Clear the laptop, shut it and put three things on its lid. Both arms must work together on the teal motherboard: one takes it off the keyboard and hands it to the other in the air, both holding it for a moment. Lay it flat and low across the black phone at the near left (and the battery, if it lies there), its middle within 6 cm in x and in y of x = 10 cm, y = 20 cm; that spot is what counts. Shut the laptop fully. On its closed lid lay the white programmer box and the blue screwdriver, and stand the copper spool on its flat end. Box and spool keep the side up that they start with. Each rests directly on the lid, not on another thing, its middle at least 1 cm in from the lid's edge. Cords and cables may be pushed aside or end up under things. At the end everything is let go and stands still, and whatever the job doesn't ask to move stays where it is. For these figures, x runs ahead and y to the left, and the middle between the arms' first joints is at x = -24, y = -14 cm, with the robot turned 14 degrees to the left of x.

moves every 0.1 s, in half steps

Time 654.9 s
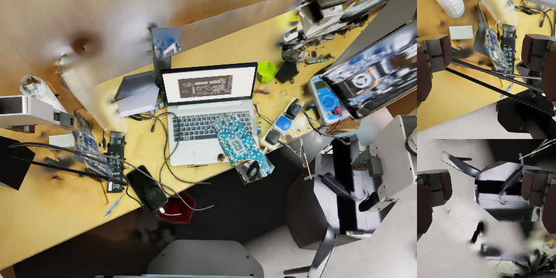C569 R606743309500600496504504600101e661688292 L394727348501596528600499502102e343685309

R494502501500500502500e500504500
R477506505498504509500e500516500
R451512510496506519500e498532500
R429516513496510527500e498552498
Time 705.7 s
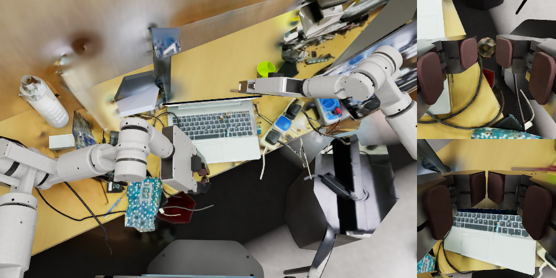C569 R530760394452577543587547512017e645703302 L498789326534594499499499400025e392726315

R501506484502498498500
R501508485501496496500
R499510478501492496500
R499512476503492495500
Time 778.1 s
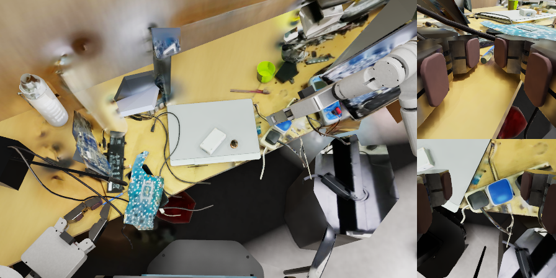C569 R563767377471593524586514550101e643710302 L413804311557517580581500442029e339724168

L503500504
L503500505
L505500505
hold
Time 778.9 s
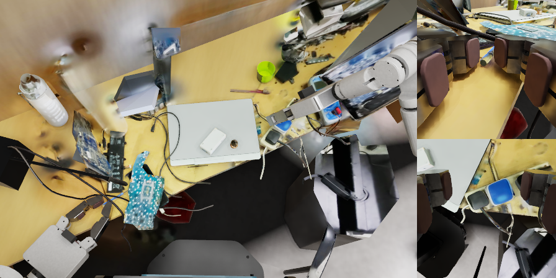C569 R563767377471593524586514550101e643710302 L414804312557517580581500442029e339724169

L502500502
L503500504e491500508
L503500504e489500508
L502502502
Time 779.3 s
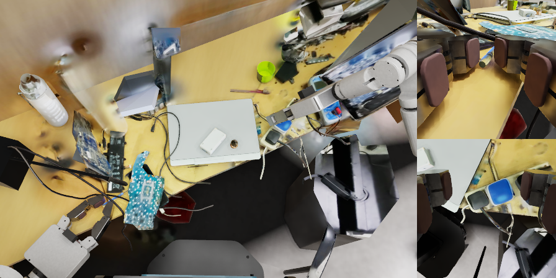C569 R563767377471593524586514550101e643710302 L415804312558517580581500442029e338725170

L502504502
hold
hold
hold
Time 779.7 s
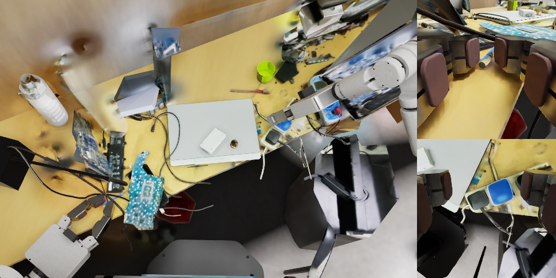C569 R563767377471593524586514550101e643710302 L416804313558516580581500442029e338725170

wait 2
L500502500
L500504500500500500493
L500504500500500500493
L500502500500500500496
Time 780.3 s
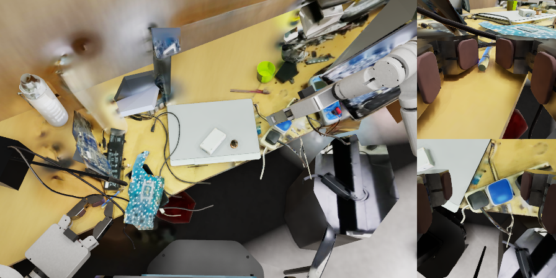C569 R563767377471593524586514550101e643710302 L416804313558516580581501441017e338725170

L498500500500500500493
hold
hold
L500500500
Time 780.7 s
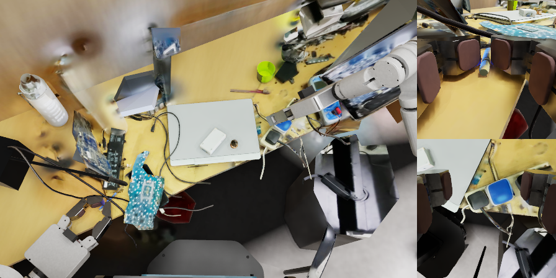C569 R563767377471593524586514550101e643710302 L415805313558516580581501442014e338725170

L500500500500500500505
L502494500
hold
hold
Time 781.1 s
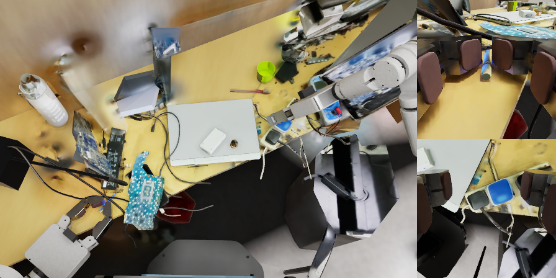C569 R563767377471593524586514550101e643710302 L415804313558516580581500441014e338725170

hold
hold
hold
hold
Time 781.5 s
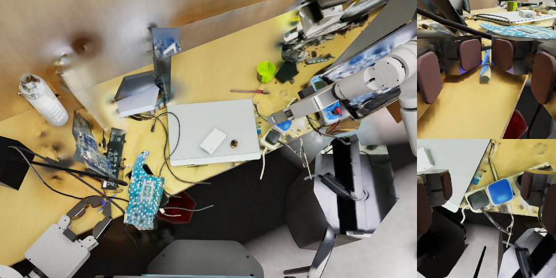C569 R563767377471593524586514550101e643710302 L415804313558516580581500441013e338725170

hold
hold
hold
hold
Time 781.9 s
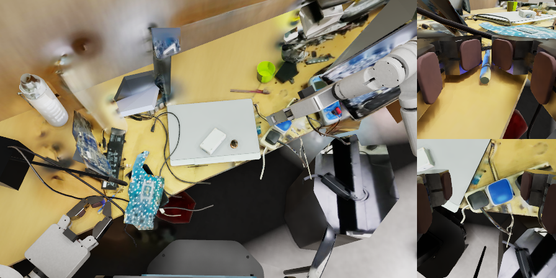C569 R563767377471593524586514550101e643710302 L415804313558516580581500441013e338725170

hold
L497498496
L494496493498500500500
L491496488
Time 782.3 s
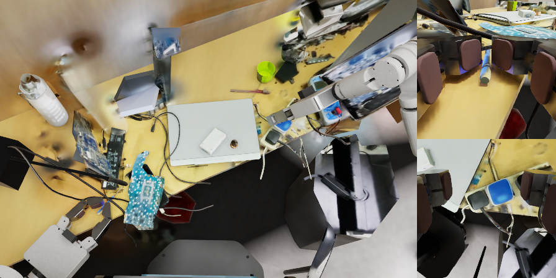C569 R563767377471593524586514550101e643710302 L415804312558517580581500442013e338724170

L491496486
L489498486
L494500491
L494502491
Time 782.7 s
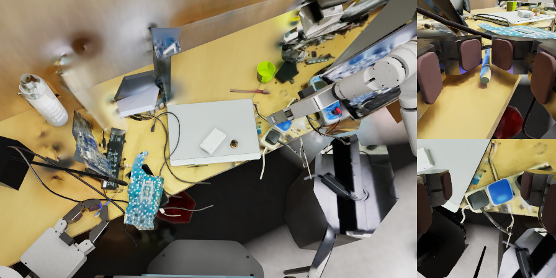C569 R563767377471593524586514550101e643710302 L413803309558517580581500441013e338722169

L492500489
L492500489
L494500491
L494500493
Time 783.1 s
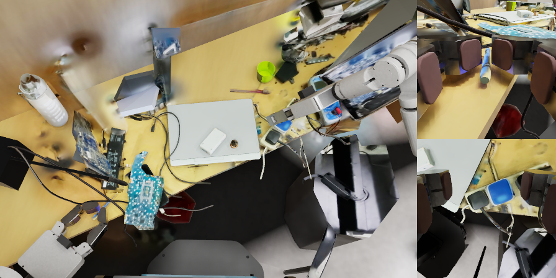C569 R563767377471593524586514550101e643710302 L412803307558517580581500441013e337720168

L494500493
L494500493
L497500496
L497500496
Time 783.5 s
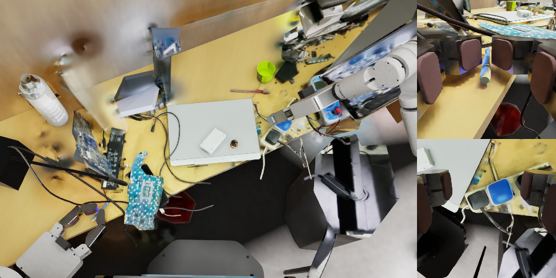C569 R563767377471593524586514550101e643710302 L411803306558517580581500441013e337719168

L497500495e491492504
L497500495e491492504
L497500495
L497500495
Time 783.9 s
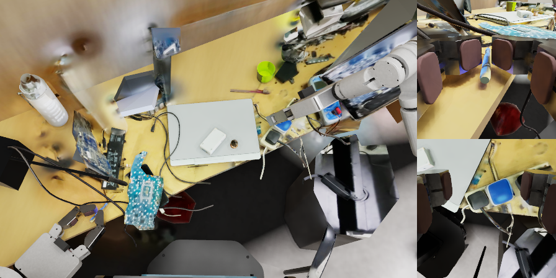C569 R563767377471593524586514550101e643710302 L410802305558517580581500442013e336718168

L497500496
L497500496
L497500496
L497500496
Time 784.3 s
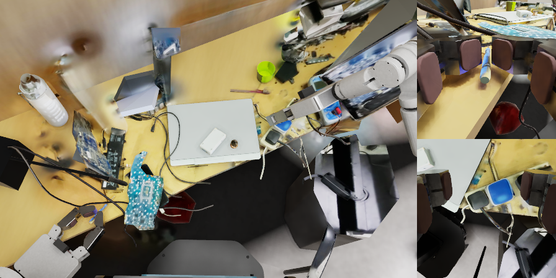C569 R563767377471593524586514550101e643710302 L410802304558517580581500441013e336718168

L497500496
L497500495
L497500496
L497500496
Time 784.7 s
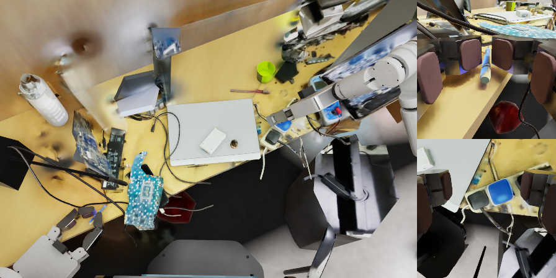C569 R563767377471593524586514550101e643710302 L409802304558517580581500441013e336717167

hold
hold
hold
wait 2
L492498489
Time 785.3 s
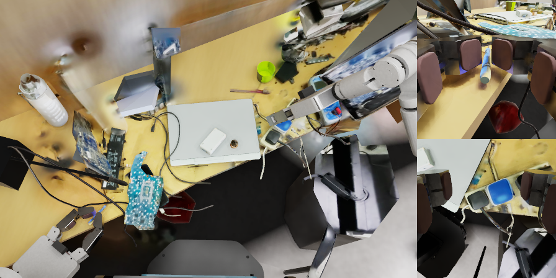C569 R563767377471593524586514550101e643710302 L409802303558517580581500441013e336717167

L486498481
L491502486
L491500486
L488496480502500498500
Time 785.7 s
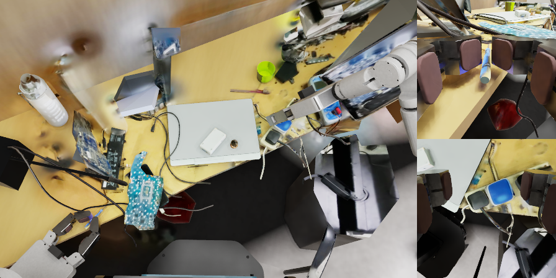C569 R563767377471593524586514550101e643710302 L407802299558516580581500441013e337715166

L487496478
L493488485504500497500
L497480486505500497500
L498478488505500497500
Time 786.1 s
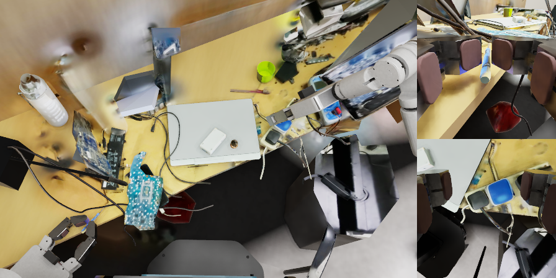C569 R563767377471593524586514550101e643710302 L405798296559512580581500441013e338714165

L498476488505500497500
L498482492504500497500
L506484499504502497500
L513480505505502497500
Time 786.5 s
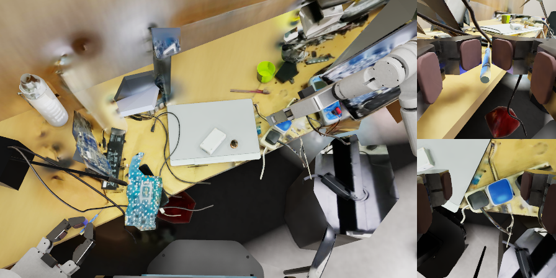C569 R563767377471593524586514550101e643710302 L406794295559508580580500441013e339714164

L516480507505500495500
L516480507505500495500
L513484505
L517492511
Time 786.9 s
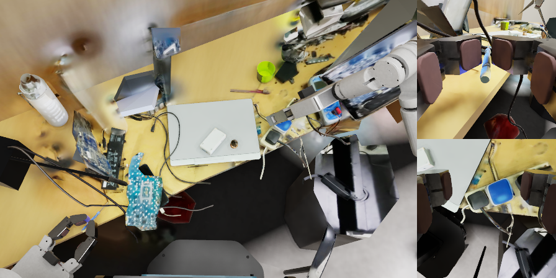C569 R563767377471593524586514550101e643710302 L408791296559505580580500441013e340716164

L521496514502502500500
L524496515
L522498518
L521498514502502498500
